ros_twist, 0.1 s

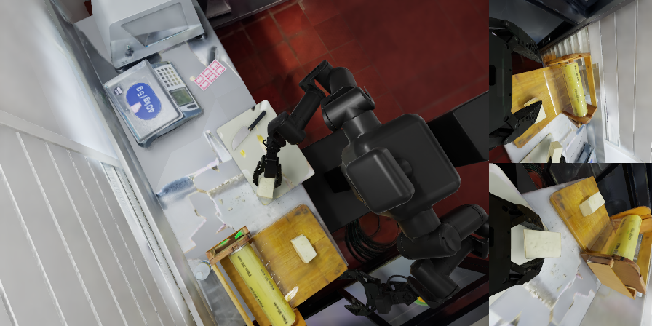R 291 -150 89, 37 53 -76, 81 -58 -1, 66. L 259 333 253, 77 -23 -60, -26 -96 3, 95. Camera 431 -94 1454, -8 -14 -99, -89 46 0

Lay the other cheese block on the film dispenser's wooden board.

right_twist: {linear: {x: 0.076, y: 0.262, z: 0.020}, angular: {x: 0.01, y: 0.01, z: 0.76}}
right_gripper: {position: 0.035}
left_twist: {linear: {x: 0.000, y: 0.000, z: 0.000}, angular: {x: 0.00, y: 0.00, z: 0.00}}
left_gripper: {position: 0.095}
